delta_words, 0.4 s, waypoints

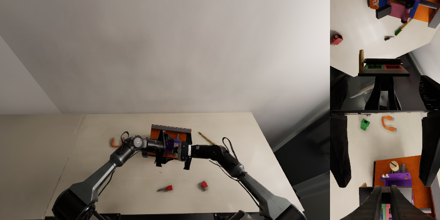R 73 670 337, -67 65 37, 10 -41 91, 12. L 44 665 338, 74 64 21, 10 -41 91, 84. Camera 926, 2 74 67, 100 -2 0

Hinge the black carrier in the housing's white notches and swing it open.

R right 0 tipaway 0 close 12 L right 29 down 26 away 8 tipaway 0 open 1
